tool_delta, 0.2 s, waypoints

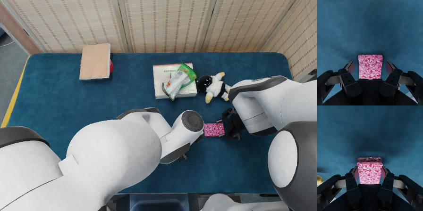R 268 838 222, -42 91 -1, 5 1 -100, 53. L 43 846 132, -14 99 -9, 54 0 -84, 73. Camera 871, -1 93 37, 100 2 0

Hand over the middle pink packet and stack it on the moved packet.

R504499506500500500485 L502500507500501501499
